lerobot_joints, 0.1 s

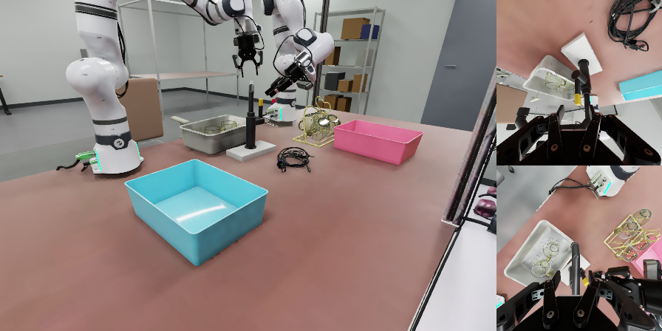R joints 45 9 40 -104 -13 115 -45, 106 83 335, 13 7 -99, 69 71 14, 64. L joints 15 -15 -57 -143 -75 112 -50, 228 84 262, -41 -66 -63, 83 -55 2, 54. Camera 990 -823 429, -64 65 -40, 71 70 1
{"right_j1.pos": 44.5, "right_j2.pos": 8.7, "right_j3.pos": 39.9, "right_j4.pos": -103.9, "right_j5.pos": -13.0, "right_j6.pos": 115.2, "right_j7.pos": -45.2, "right_grip.pos": 73, "left_j1.pos": 15.1, "left_j2.pos": -15.4, "left_j3.pos": -56.8, "left_j4.pos": -143.2, "left_j5.pos": -75.2, "left_j6.pos": 111.8, "left_j7.pos": -50.3, "left_grip.pos": 61}

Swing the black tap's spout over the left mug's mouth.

{"right_j1.pos": 44.8, "right_j2.pos": 9.4, "right_j3.pos": 39.6, "right_j4.pos": -103.4, "right_j5.pos": -13.4, "right_j6.pos": 115.0, "right_j7.pos": -44.8, "right_grip.pos": 73, "left_j1.pos": 15.1, "left_j2.pos": -15.4, "left_j3.pos": -56.8, "left_j4.pos": -143.2, "left_j5.pos": -75.2, "left_j6.pos": 111.8, "left_j7.pos": -50.3, "left_grip.pos": 62}
